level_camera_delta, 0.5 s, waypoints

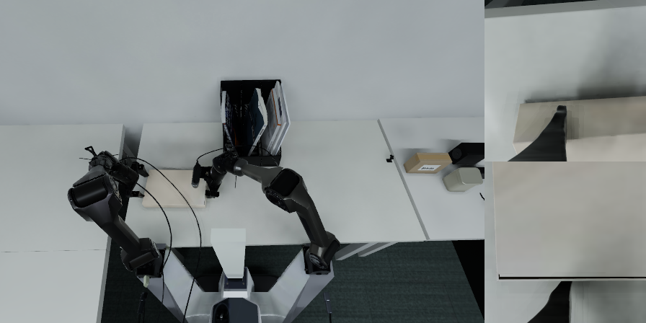R -125 951 439, -31 95 1, 0 -1 100, 78. L -394 936 436, 28 96 3, 1 -4 100, 83. Camera 976, 1 86 51, 100 -1 0

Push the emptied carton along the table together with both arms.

R474497479494501502501 L472498493494501497499
